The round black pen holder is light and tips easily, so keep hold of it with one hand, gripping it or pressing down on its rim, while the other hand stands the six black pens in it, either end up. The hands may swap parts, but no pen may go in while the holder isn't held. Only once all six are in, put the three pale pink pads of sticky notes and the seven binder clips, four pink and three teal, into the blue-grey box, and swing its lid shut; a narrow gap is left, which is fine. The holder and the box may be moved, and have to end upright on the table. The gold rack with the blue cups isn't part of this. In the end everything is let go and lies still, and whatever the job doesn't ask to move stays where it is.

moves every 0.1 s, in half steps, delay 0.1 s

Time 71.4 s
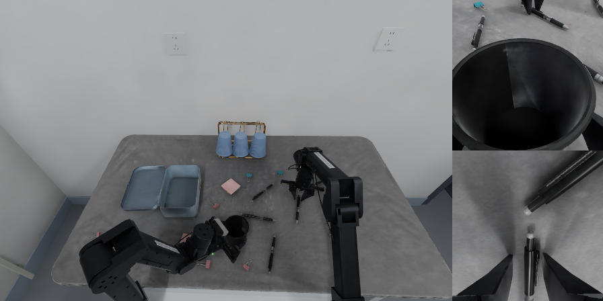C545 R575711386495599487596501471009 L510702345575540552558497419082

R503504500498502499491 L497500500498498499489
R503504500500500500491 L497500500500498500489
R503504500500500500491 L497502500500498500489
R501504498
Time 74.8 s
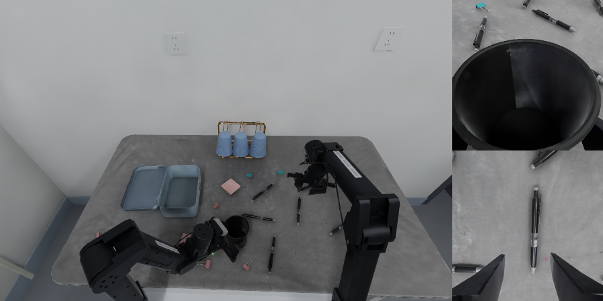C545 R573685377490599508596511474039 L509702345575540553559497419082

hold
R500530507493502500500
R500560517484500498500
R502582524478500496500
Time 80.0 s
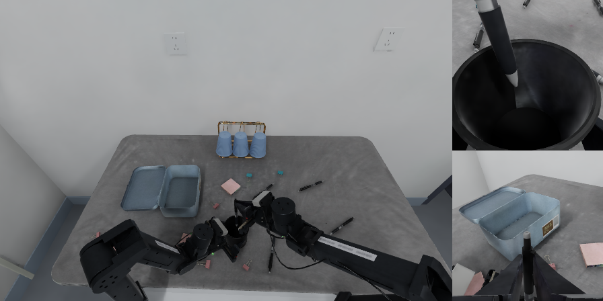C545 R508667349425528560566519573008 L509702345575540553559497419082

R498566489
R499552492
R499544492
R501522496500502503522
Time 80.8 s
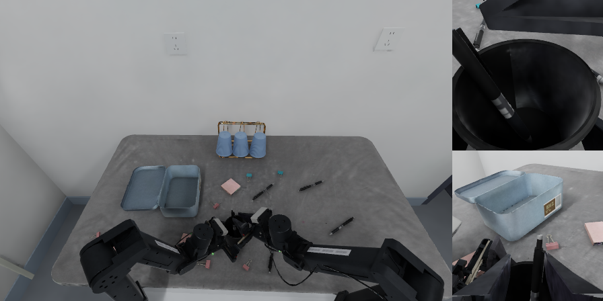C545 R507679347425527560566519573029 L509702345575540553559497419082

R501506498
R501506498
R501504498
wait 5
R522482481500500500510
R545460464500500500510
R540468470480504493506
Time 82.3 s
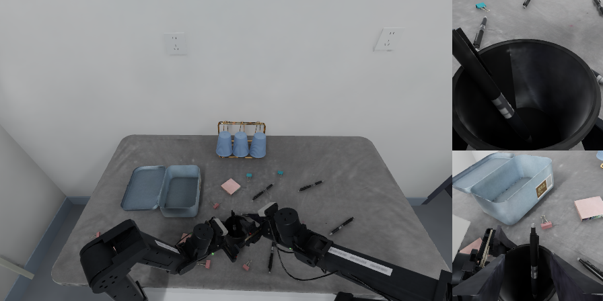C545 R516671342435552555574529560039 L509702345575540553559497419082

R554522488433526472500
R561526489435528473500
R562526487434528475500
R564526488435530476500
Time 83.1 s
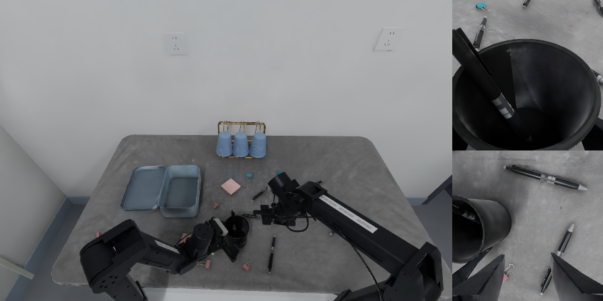C545 R537679343475596511597525499039 L509702345575540553559497419082

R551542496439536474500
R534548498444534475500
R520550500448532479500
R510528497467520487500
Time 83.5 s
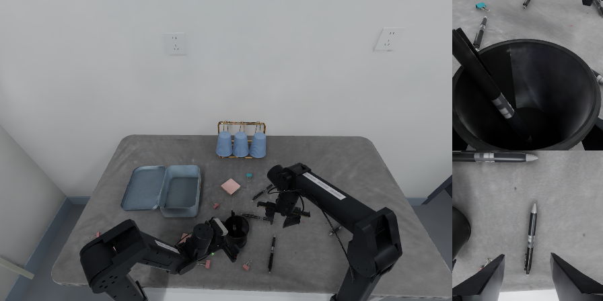C545 R543689345489597481596506472039 L509702345575540553559497419082

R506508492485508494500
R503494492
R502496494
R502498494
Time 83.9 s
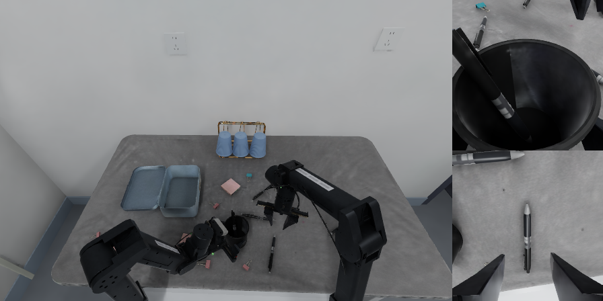C545 R543690345490597476595502469039 L509702345575540553559497419082

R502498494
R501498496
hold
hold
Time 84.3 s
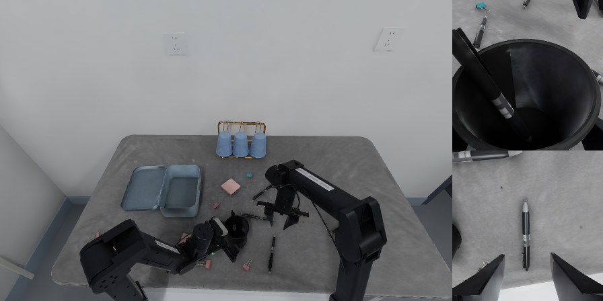C545 R543690345491596475595501468039 L509702345575540553559497419082

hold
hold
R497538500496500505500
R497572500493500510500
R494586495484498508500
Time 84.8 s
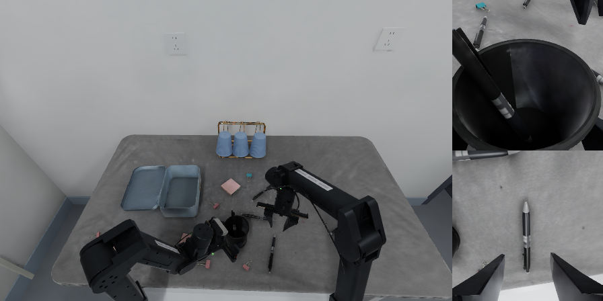C545 R543696344489595471594501467039 L509702345575540553559497419082

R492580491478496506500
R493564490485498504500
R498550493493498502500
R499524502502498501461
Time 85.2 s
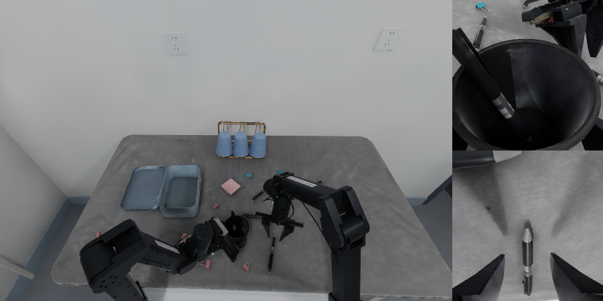C545 R542709342487591461595499468039 L509702345575540553559497419082

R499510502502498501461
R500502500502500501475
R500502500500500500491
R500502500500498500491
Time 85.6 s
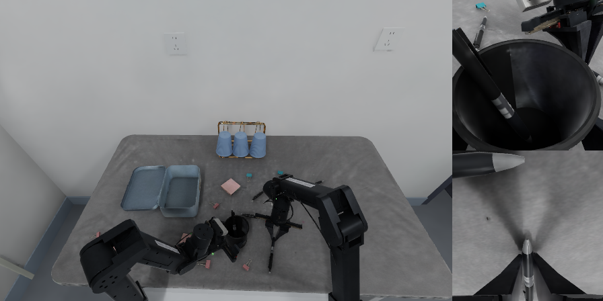C545 R542710342487592462595500468009 L509702345575540553559497419082

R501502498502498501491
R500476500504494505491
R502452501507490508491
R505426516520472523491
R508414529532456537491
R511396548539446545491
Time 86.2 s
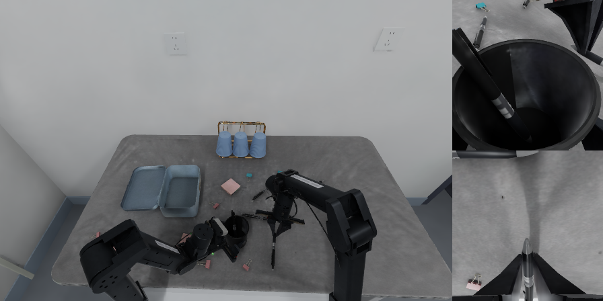C545 R543699345480594471597516483009 L509702345575540553559497419082

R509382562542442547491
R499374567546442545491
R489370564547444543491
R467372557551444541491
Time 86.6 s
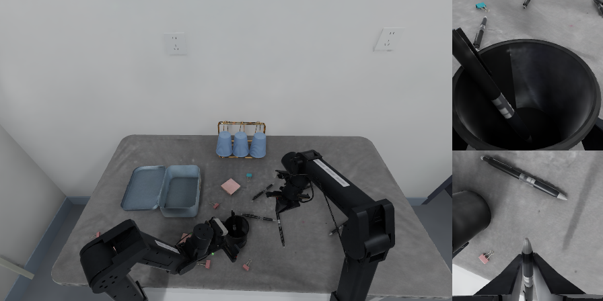C545 R544678357463592486590539519009 L509702345575540553559497419082

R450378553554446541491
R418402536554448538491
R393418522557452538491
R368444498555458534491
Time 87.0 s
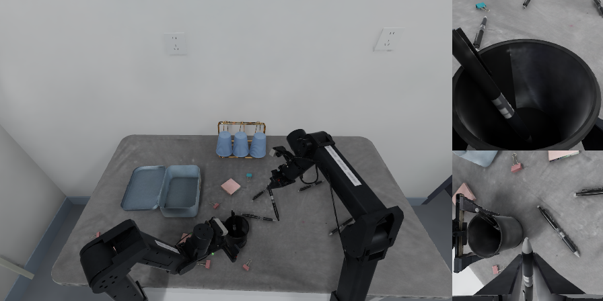C545 R531657365442582502564544564009 L509702345575540553559497419082

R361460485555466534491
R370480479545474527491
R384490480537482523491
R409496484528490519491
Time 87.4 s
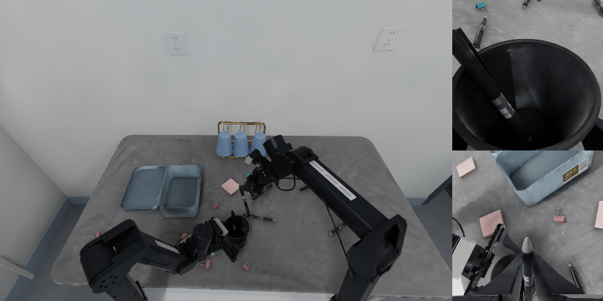C545 R507655359429570510542531585009 L509702345575540553559497419082

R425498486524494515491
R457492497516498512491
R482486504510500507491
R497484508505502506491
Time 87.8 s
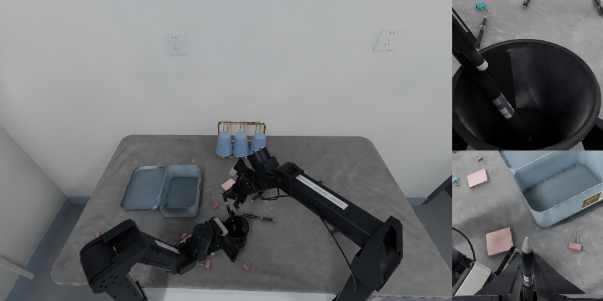C545 R498657356425565513538525589009 L509702345575540553559497419082

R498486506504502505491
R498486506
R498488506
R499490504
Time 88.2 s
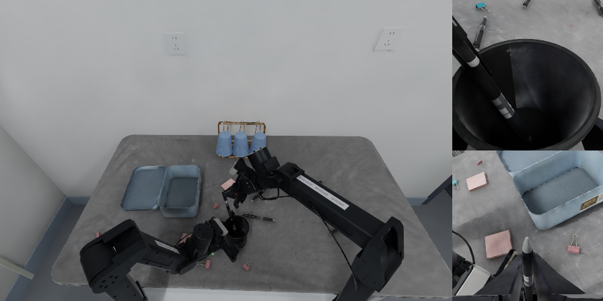C545 R498656356425564514538525589009 L509702345575540553559497419082

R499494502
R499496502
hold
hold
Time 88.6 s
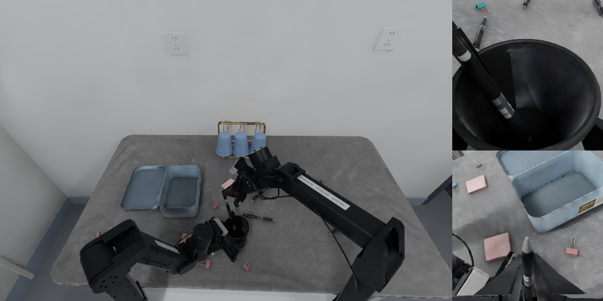C545 R498655357424564514538525589009 L509702345575540553559497419082

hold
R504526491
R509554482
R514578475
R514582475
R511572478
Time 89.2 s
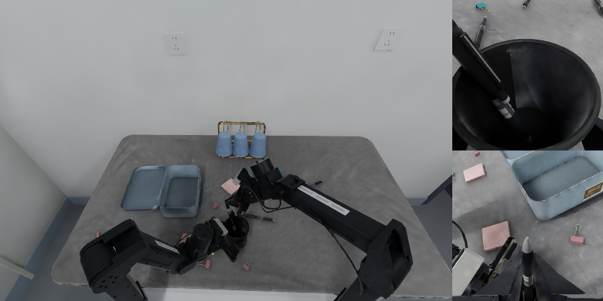C545 R501669352425564514538526589009 L509702345575540553559497419082

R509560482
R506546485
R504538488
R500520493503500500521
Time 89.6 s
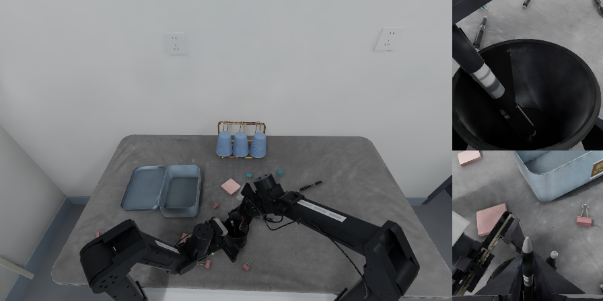C545 R503679349424564514538525589009 L509702345575540553559497419082

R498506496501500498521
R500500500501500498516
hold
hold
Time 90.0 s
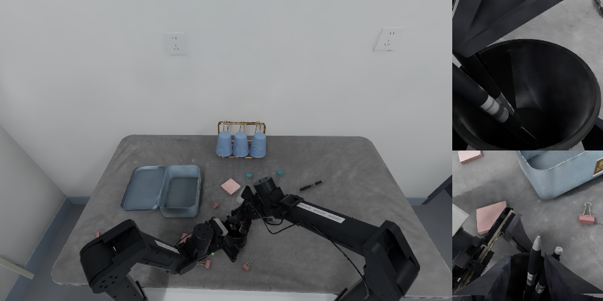C545 R503680348424563514537525589029 L509702345575540553559497419082

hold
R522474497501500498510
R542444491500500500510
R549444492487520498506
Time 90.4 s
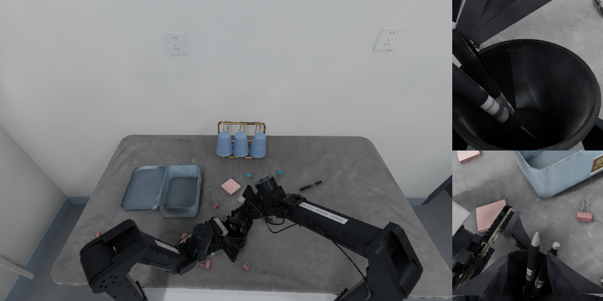C545 R507675348424564516539525589038 L509702345575540553559497419082

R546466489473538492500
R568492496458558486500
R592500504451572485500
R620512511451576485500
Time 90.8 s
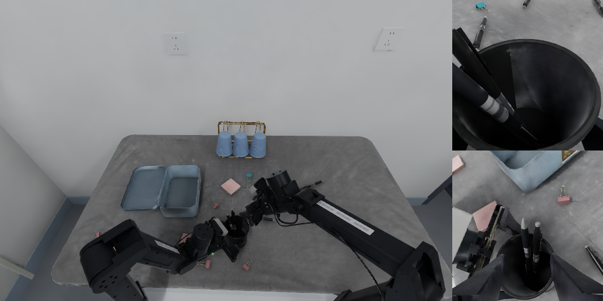C545 R518669348435572525565537566039 L509702345575540553559497419082

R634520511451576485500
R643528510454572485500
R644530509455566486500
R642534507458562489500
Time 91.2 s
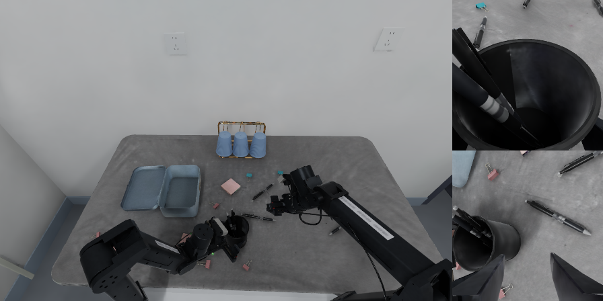C545 R544672351455584529589542517039 L509702345575540553559497419082

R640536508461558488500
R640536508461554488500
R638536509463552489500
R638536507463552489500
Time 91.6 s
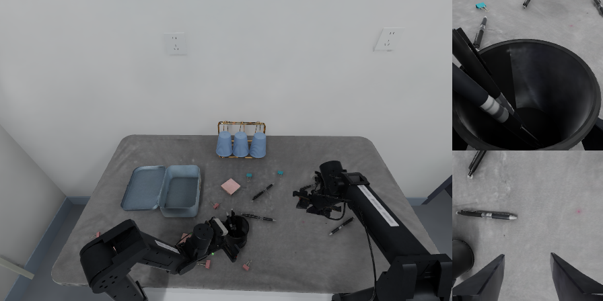C545 R571678355470593522590536473039 L509702345575540553559497419082

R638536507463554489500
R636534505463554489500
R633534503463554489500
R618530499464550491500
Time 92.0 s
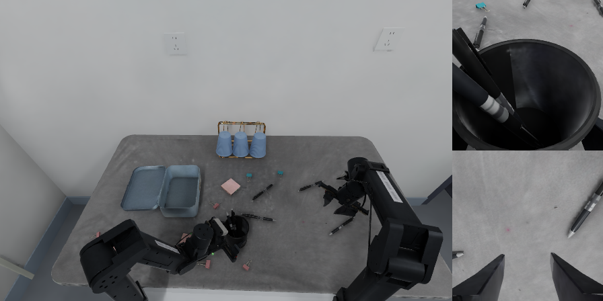C545 R598684359481598510575521437039 L509702345575540553559497419082

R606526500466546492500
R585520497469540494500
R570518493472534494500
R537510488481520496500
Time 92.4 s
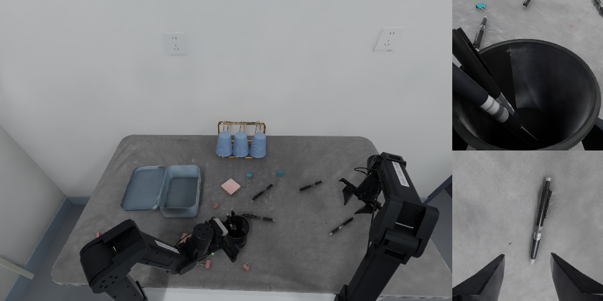C545 R616688361487599498556506418039 L509702345575540553559497419082

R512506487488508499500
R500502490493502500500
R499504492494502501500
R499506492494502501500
